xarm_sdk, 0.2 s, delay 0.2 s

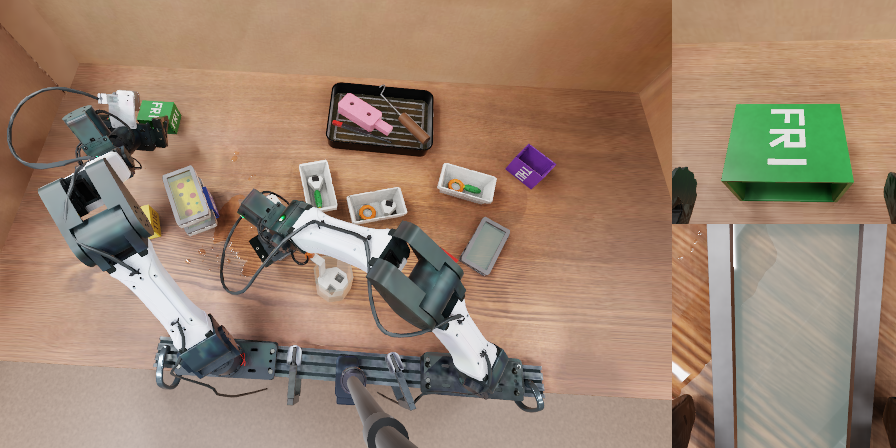R 264 166 19, 24 19 -95, 62 -79 0, 89. L 525 515 86, 88 -1 -47, -1 -100 0, 94. Camera -19 39 858, 37 1 -93, 6 -100 1
right.set_servo_cartesian([264.4, 165.6, 18.8, 179.9, -17.6, 38.2])
right.set_gripper_position(802)
left.set_servo_cartesian([524.6, 514.8, 86.5, -179.4, -62.1, -1.2])
left.set_gripper_position(843)

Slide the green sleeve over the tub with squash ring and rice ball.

right.set_servo_cartesian([264.4, 165.6, 18.9, 179.9, -17.6, 38.2])
right.set_gripper_position(808)
left.set_servo_cartesian([538.3, 516.7, 67.9, -179.9, -61.7, -0.8])
left.set_gripper_position(850)
